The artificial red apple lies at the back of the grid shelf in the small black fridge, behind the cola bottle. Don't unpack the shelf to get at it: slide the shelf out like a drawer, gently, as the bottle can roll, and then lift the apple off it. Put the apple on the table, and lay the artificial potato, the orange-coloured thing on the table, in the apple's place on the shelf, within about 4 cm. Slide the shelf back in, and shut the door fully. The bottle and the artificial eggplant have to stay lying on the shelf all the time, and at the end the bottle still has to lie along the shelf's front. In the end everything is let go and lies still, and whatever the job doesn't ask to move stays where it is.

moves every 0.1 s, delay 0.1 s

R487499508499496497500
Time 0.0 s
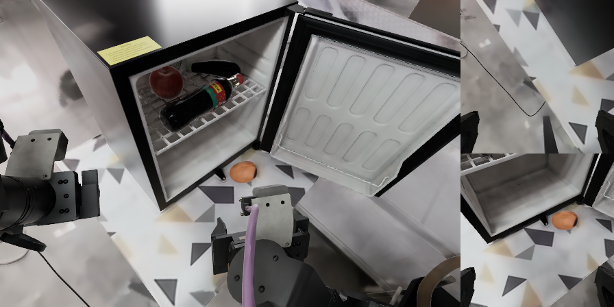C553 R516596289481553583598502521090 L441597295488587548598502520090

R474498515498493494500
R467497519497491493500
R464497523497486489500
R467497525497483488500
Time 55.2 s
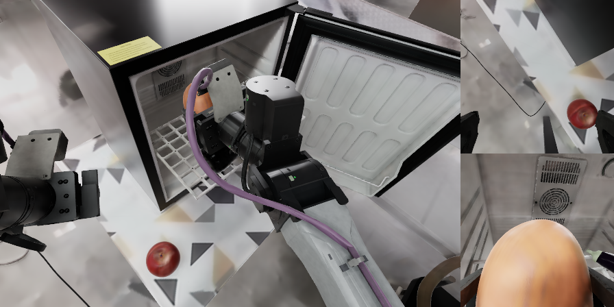C553 R494577337445526580580489559069 L441597295488587548598502520090

R497515503493500496500
R494527506487500492500
R492535509484500490500
R492543510482500488500
R495545508482500488500
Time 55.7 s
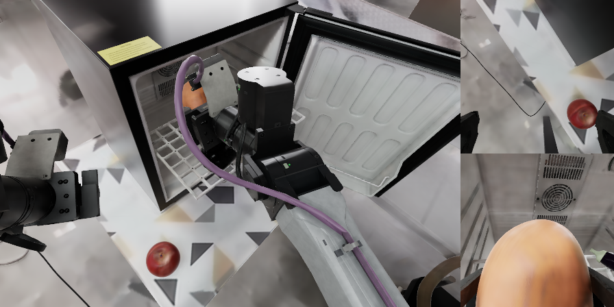C553 R492579339446532578580490560069 L441597295488587548598502520090

R496542507483500488500
R497536507484500489500
R496534508485500489500
R498532509485501489500
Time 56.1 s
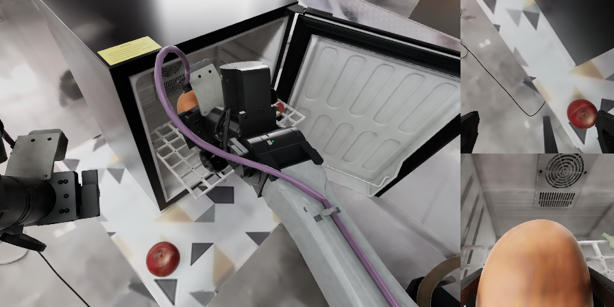C553 R490587342450547573579490561069 L441597295488587548598502520090

R499532510485501489500
R504531511485501489500
R508530512486501489500
R511531510486501489500
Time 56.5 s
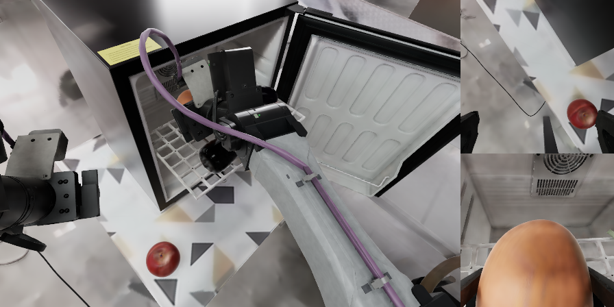C553 R488591347455557569579489561069 L441597295488587548598502520090

R513531508485501489500
R516532506485502489500
R516531505485502490500
R514529500487501492500
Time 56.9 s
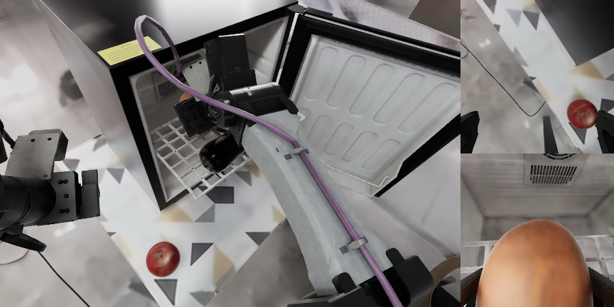C553 R490594351460565564578488561069 L441597295488587548598502520090

R511524501490501494500
R508519501493501495500
R506514505495501497500
R506514504495501497500
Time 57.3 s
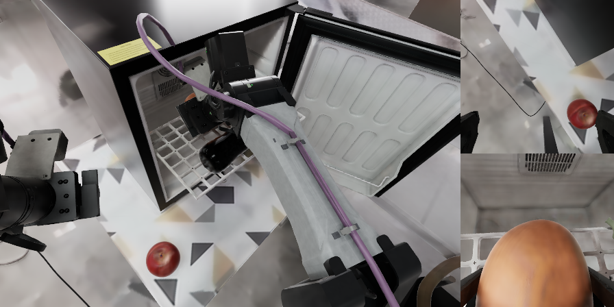C553 R491596352462569562578488561069 L441597295488587548598502520090

R506515502494500497500
R503517499494500497500
R501517498494499497500
R500518497494499497500
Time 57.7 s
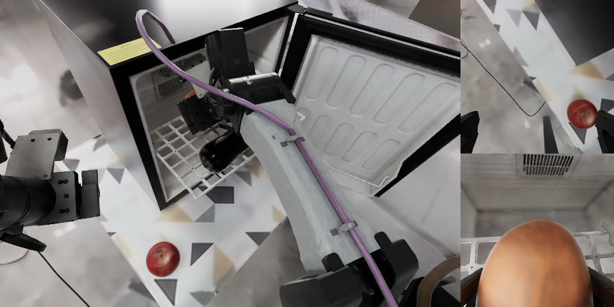C553 R491596353463568563578487561069 L441597295488587548598502520090

R502517498494499498500
R502517498494500498500
R502517498494500498500
R502518498494500498500
R502517498494500498500
R502517498494500498500
R502515498495500498500
R501510498496500499500
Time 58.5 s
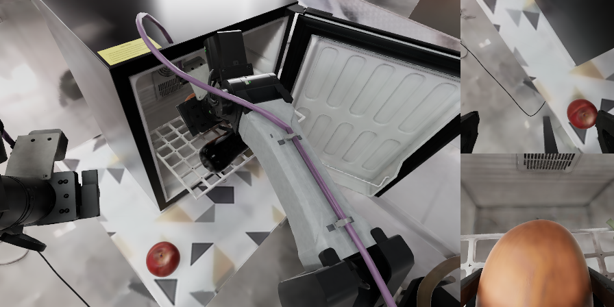C553 R491598353463571561578488561069 L441597295488587548598502520090

R501504498
R501502498
hold
hold
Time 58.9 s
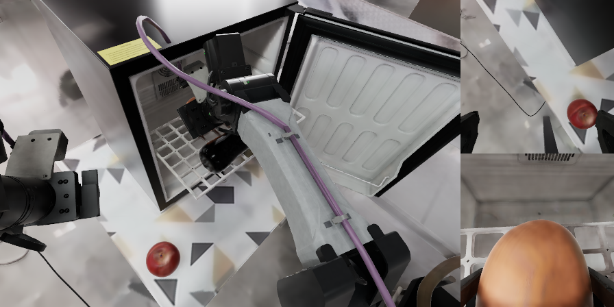C553 R492600352464573559578489561069 L441597295488587548598502520090

hold
R499500500500499500521
R499500500500499500521
R500500500500500500513
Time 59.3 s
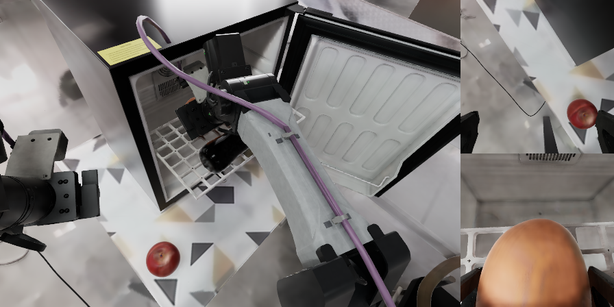C553 R491600352464573558578489562082 L441597295488587548598502520090

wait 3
R505488491500503501500
R510475481500506503500
R516476475498507503500
R522476472499508503500
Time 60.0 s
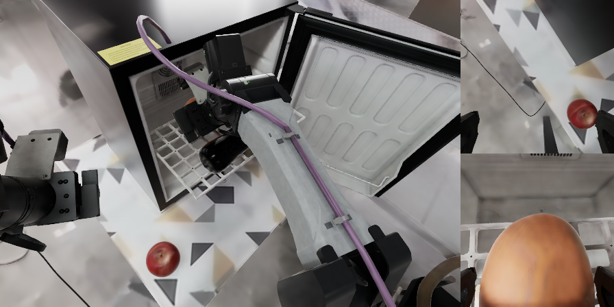C553 R492600350464574557579491561089 L441597295488587548598502520090

R523477470499508503500
R525483469498507502500
R522485467498506502500
R520484466499504502500
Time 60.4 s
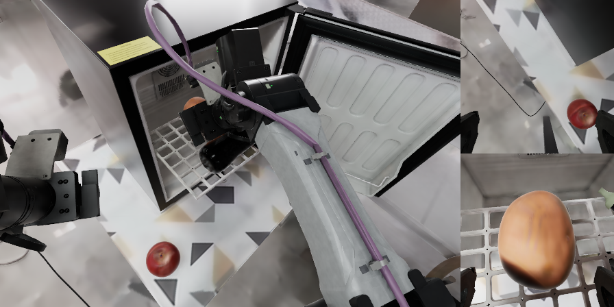C553 R498593342465573559582493557089 L441597295488587548598502520090

R514469475508499503500
R511455486515495504500
R512452494521492502500
R514453498525490501500
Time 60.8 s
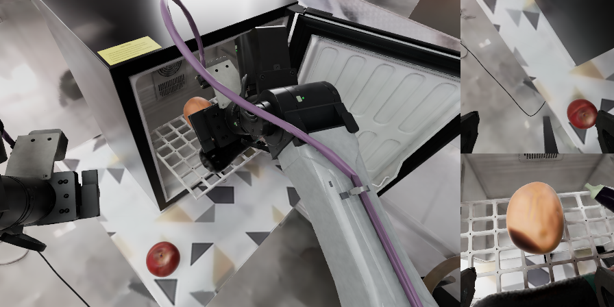C553 R502585336463568563582492557089 L441597295488587548598502520090

R519455499527489498500
R522458497528489496500
R525463497529489494500
R525468496530489492500
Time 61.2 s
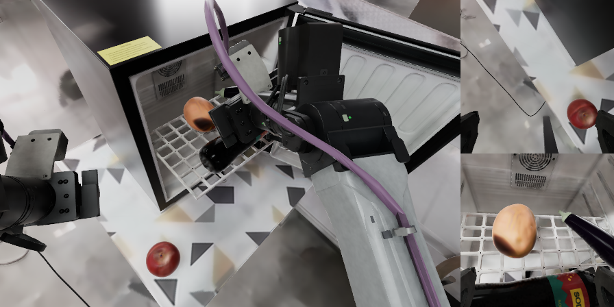C553 R510575336459553574577477559089 L441597295488587548598502520090

R526474495530489490500
R525475495531489489500
R524479495531489488500
R524481495531489486500
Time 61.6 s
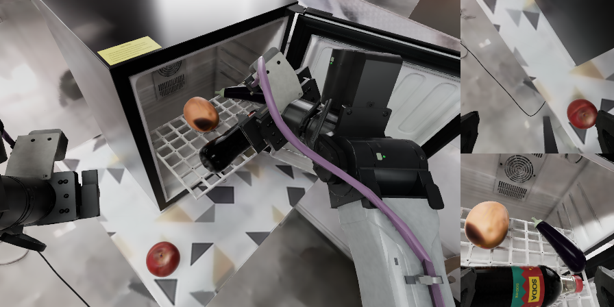C553 R521572335458539582571457556089 L441597295488587548598502520090

R522485495530488485496
R521488494530489484500
R520494494529489483492
R519497493529489481493
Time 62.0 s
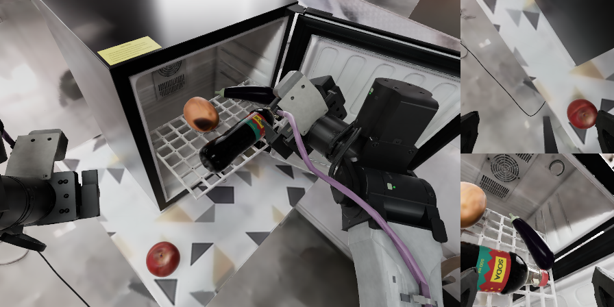C553 R531573334456525587560437548084 L441597295488587548598502520090

R519502496529489480492
R519507497528489479492
R517514499527489479492
R517517500526489479492
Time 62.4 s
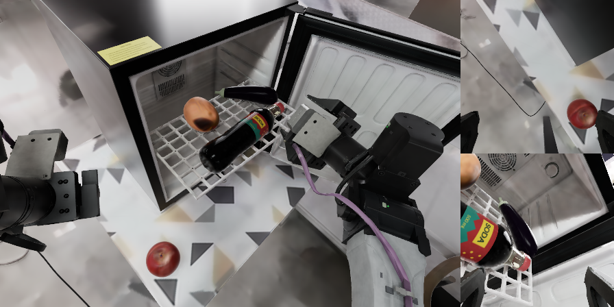C553 R540579334453513588546419537073 L441597295488587548598502520090

R510510501520491484492
R509511500520491483492
R508511498522491481492
R511522498522491479492
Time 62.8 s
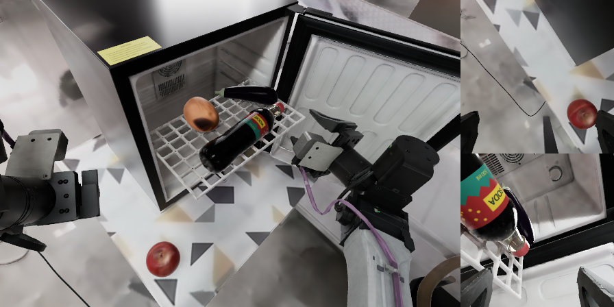C553 R546587335448506585530408524061 L441597295488587548598502520090

R512528500522492478492
R508528501523492477492
R505526502524492477492
R499527508518494482492
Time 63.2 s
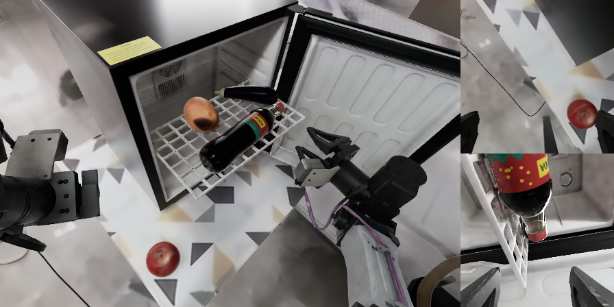C553 R550599336442502582512401510050 L441597295488587548598502520090

R495527513512496487492
R494517510507498492494
R491503518505501495500
R492493523504505497500
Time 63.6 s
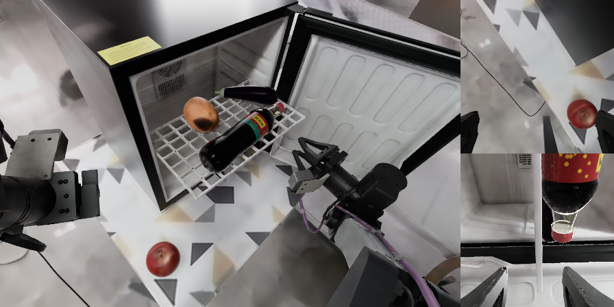C553 R550608340438500579501400501040 L441597295488587548598502520090

R494490524503506499500
R495490524503506499500
R495493521502505500500
R493495519501504500500
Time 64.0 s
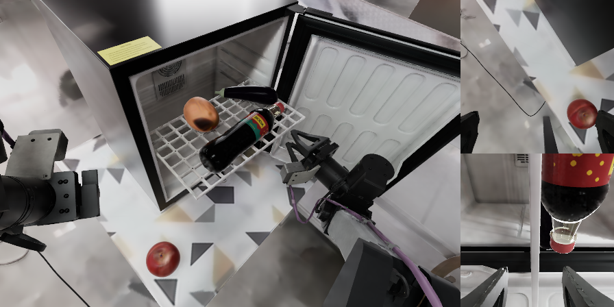C553 R546607345439500580499400499040 L441597295488587548598502520090

R494495515501503500500
R495494512
R495494509501501500500
R493495508501499500500
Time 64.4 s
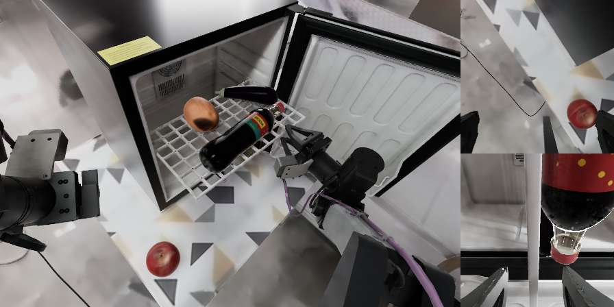C553 R543607349440499580499400498040 L441597295488587548598502520090

R495495507
R498499506498500501500
R501501504497501502500
R501502504497501502500
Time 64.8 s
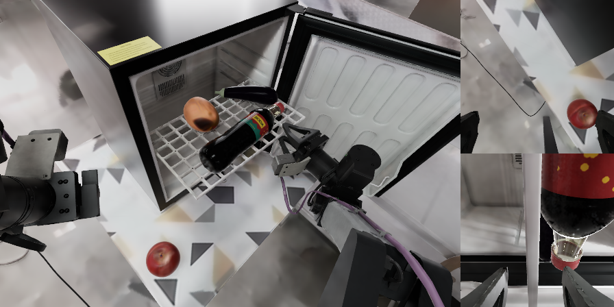C553 R542606350439500579499400499040 L441597295488587548598502520090

R501501503497501502495
R501501503498501502495
R501500503498501501492
R501499503498501501492
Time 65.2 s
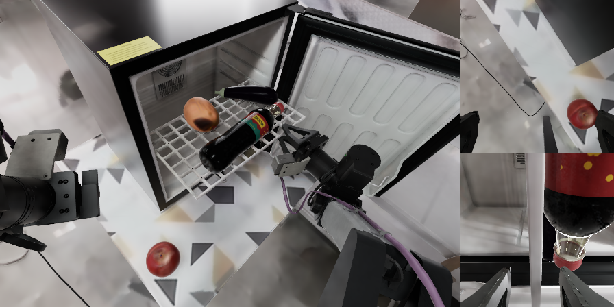C553 R542607350439500579500400500035 L441597295488587548598502520090

R501499503498501501492
R501498503499501501492
R500498502500501501492
R500499502500501501492
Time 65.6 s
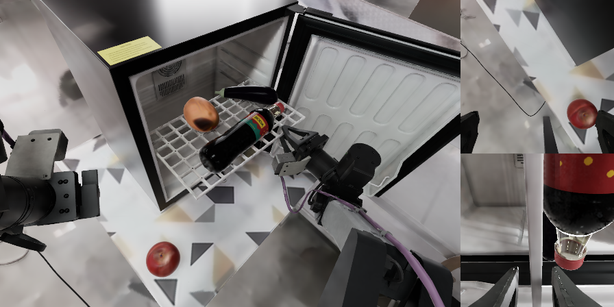C553 R542607350439501579500400501023 L441597295488587548598502520090

R499499501500501501492
R499499501500500500492
R499499500500500500493
R500499500500500500494
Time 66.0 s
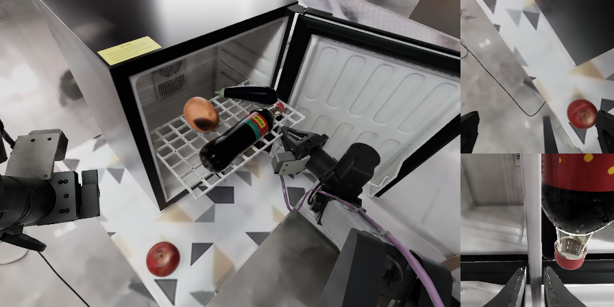C553 R542607350440501580501400501011 L441597295488587548598502520090

R500500500500500500495
R500500500500500500495
R500499500500500500495
R500499500500500500495
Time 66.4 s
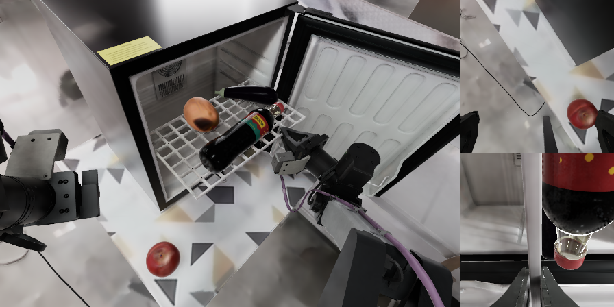C553 R542607351440501580500400501007 L441597295488587548598502520090

R500500500500500501506
hold
hold
hold
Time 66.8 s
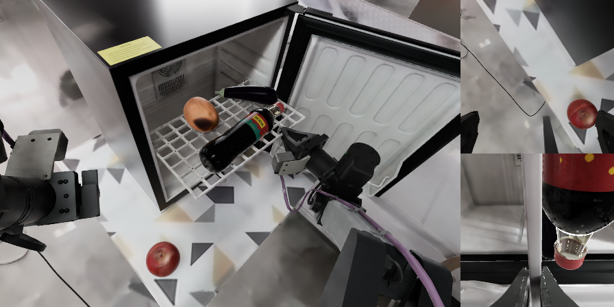C553 R542607351440501580500400501007 L441597295488587548598502520090

R498500502
R497500505500501501500
R494500509
R491501513499502501500
R488502518498502501500
R486503521497503501500
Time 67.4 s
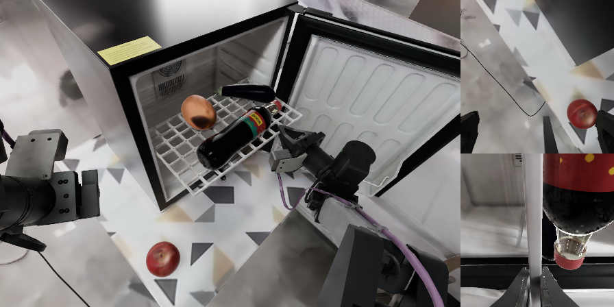C553 R540607353440500580500400501007 L441597295488587548598502520090

R483504524497503501500
R482505526496503501500
R480506529496503501500
R478506530496503501500
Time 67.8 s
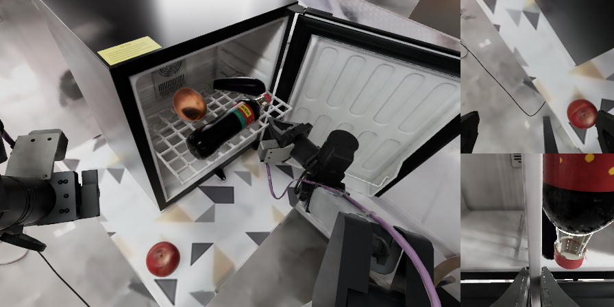C553 R534607359440501580500400501007 L441597295488587548598502520090

R478506530496503501500
R479507528496503501500
R487507520496503501500
R489506517497502500500
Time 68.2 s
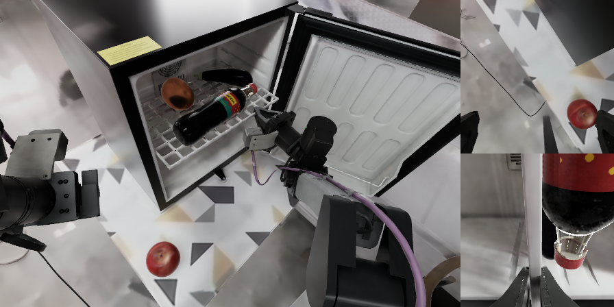C553 R526607368440501580500400501007 L441597295488587548598502520090

R490505515497502500500
R489504516
R493504512498501500500
R495504509
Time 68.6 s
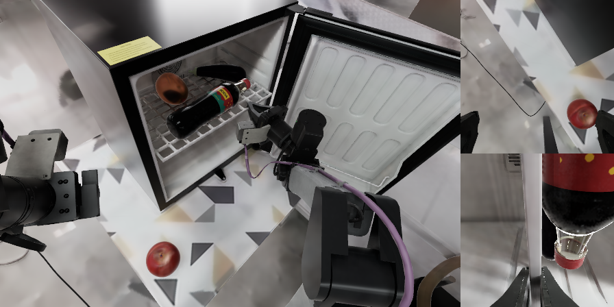C553 R522607372440501580500400501007 L441597295488587548598502520090

R495503508
R494503509
R493502509499500500500
R495502507
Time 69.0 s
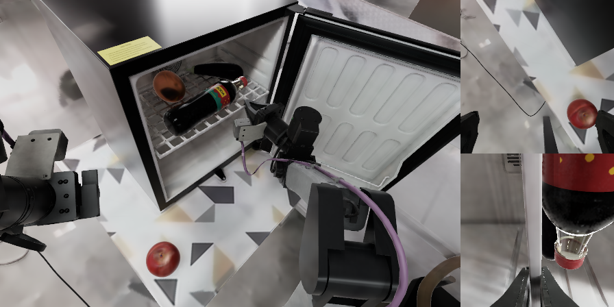C553 R521607374440501580500400501007 L441597295488587548598502520090

R495502507
R495501507
R495501506
R497501504
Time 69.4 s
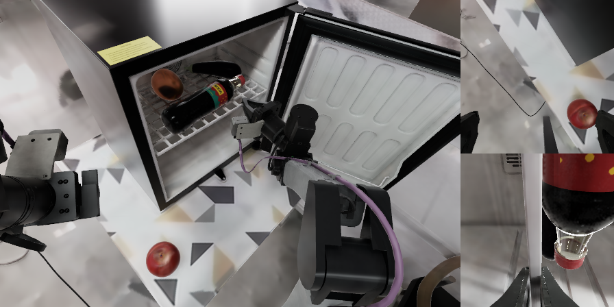C553 R519607376440501580500400501007 L441597295488587548598502520090

R498501503
R499501502
R499501502
R499501502
R499501502
R499501502
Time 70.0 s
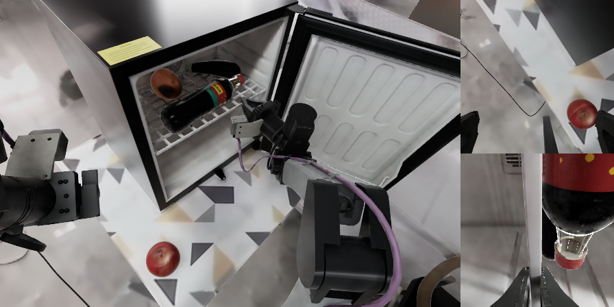C553 R519607376440501580500400501007 L441597295488587548598502520090

hold
R499501502500500500533
R499501502500500500533
R500501500500500500520
